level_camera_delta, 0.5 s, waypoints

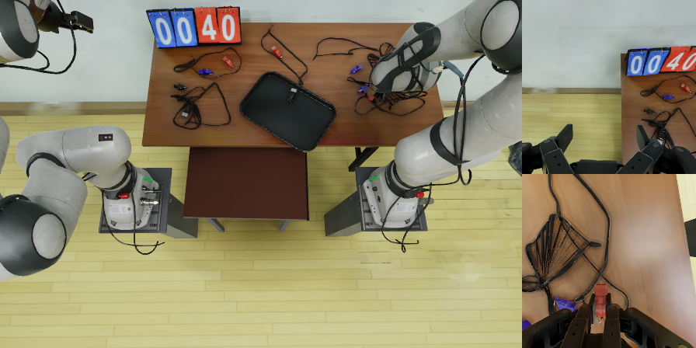R 459 983 621, 0 100 1, -24 1 -97, 17. L -505 649 619, -2 88 47, 100 1 1, 89. Camera 1048, 1 95 30, 100 -1 0

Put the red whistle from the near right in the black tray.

R387500509500432500483
